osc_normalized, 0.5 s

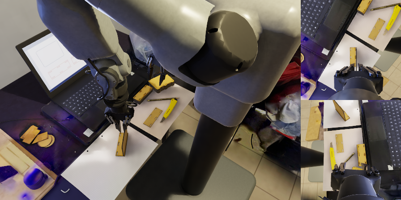R 307 -40 95, -3 27 -96, 100 -5 -5, 58. L 234 243 108, -1 1 -100, -82 -58 0, 14. Camera -107 516 763, 41 -51 -75, -78 -62 0

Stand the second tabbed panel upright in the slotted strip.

[0.033, -0.443, -0.039, -0.255, -0.015, -0.128, -0.62, 0.000, 0.000, 0.000, 0.000, 0.000, 0.000, 0.67]
